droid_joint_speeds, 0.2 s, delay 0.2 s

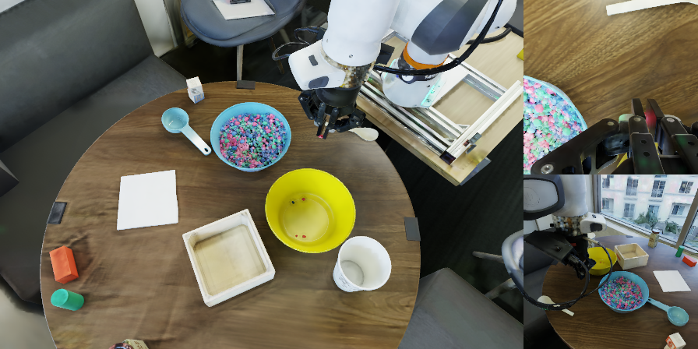R joints 2 -12 2 -132 0 123 -17, 485 35 98, 3 1 -100, -32 95 0, 10. Camera 857 247 677, -32 -34 -89, -74 67 1

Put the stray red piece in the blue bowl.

[-0.08, 0.25, -0.11, 0.33, 0.00, -0.07, -0.20, 1.00]
